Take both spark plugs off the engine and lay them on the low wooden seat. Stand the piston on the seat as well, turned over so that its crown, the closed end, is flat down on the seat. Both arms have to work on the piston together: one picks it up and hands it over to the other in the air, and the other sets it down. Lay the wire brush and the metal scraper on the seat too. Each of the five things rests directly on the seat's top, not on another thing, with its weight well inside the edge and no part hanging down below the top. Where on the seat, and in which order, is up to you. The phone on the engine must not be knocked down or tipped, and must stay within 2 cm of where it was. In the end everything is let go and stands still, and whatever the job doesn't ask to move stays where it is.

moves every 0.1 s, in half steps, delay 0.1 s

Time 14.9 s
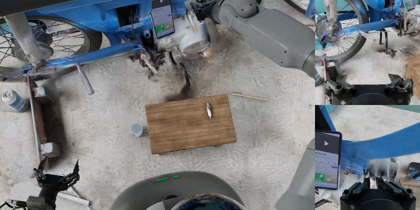C574 R531759411472581551587499548013e603663306 L420772285509559581599503487097e457737145

R532522349498506502490
R528530344498506502490
R528532342496506502490
R522540347496508502490
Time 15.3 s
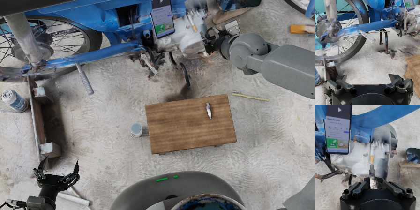C574 R540762380475581553590499543013e623661292 L420772285509559581599503487097e457737145

R519552351498508502490e566550449
R510576360498508500490e548564469
R503592371496510502490
R486610396496508502490
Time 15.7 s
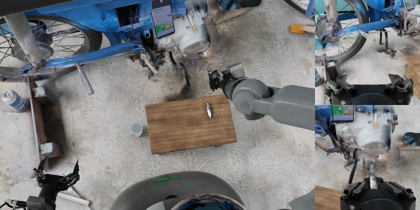C574 R544774354479581554593499537013e632669285 L420772285509559581599503487097e457737145

R482626415496508500490
R476636431496508500490e456594553
R472634444498508500490e452610547
R478614461498508500490
